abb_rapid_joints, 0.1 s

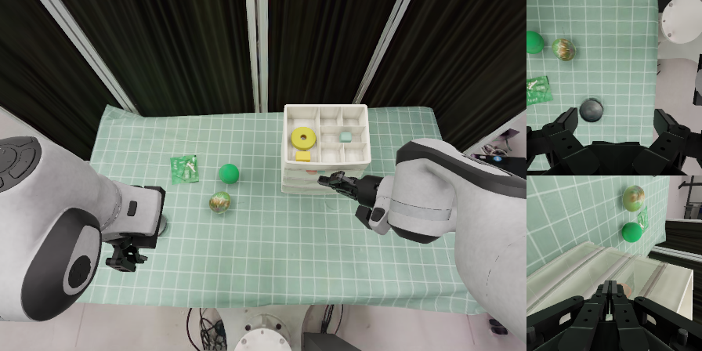R joints 10 7 -12 -143 93 131 75, 515 -138 162, 40 73 -56, 13 56 82, 2. L joints 0 -40 0 -153 -1 113 46, 333 248 304, -1 -2 -100, -100 0 1, 85. Camera 233 5 869, 38 3 -92, 4 -100 -1
T_ROB_R: MoveAbsJ [9.6,6.5,-11.6,-142.7,92.9,131.3,74.6], vmax, fine, tool0;
T_ROB_R: g_MoveTo 1.6;
T_ROB_L: MoveAbsJ [0.0,-39.6,0.3,-153.3,-0.9,113.4,45.7], vmax, fine, tool0;
T_ROB_L: g_MoveTo 85.0;

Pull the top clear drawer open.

T_ROB_R: MoveAbsJ [9.5,7.7,-11.7,-142.3,93.6,130.8,73.4], vmax, fine, tool0;
T_ROB_R: g_MoveTo 0.0;
